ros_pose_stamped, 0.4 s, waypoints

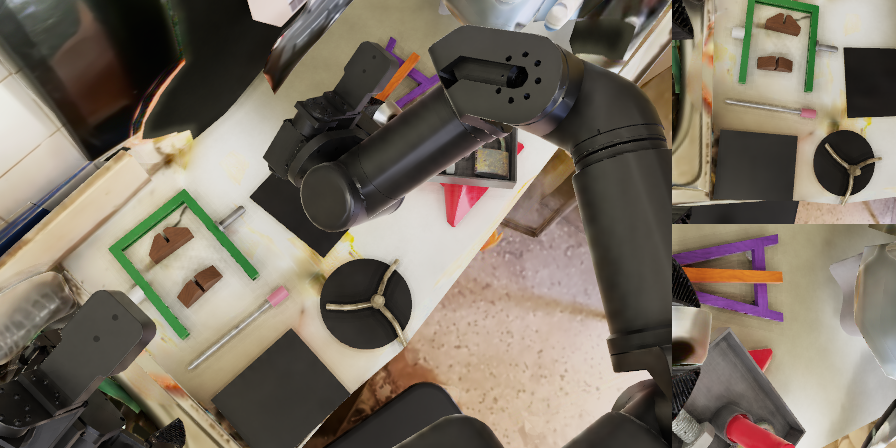R 480 -323 119, 10 -68 -73, -99 -17 2, 40. L 309 133 337, 12 -31 -94, -97 -23 -5, 105. Camera 146 6 1040, 25 -18 -95, -57 -82 0
right_pose: {position: {x: 0.4798, y: -0.3233, z: 0.1188}, orientation: {x: 0.713, y: -0.596, z: 0.276, w: 0.245}}
right_gripper: {position: 0.0402}
left_pose: {position: {x: 0.3089, y: 0.1327, z: 0.3372}, orientation: {x: 0.769, y: -0.616, z: 0.146, w: 0.086}}
left_gripper: {position: 0.1052}

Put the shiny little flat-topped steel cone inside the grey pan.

right_pose: {position: {x: 0.4455, y: -0.3897, z: 0.1166}, orientation: {x: 0.634, y: -0.673, z: 0.263, w: 0.277}}
right_gripper: {position: 0.0000}
left_pose: {position: {x: 0.3088, y: 0.1326, z: 0.3371}, orientation: {x: 0.769, y: -0.616, z: 0.145, w: 0.085}}
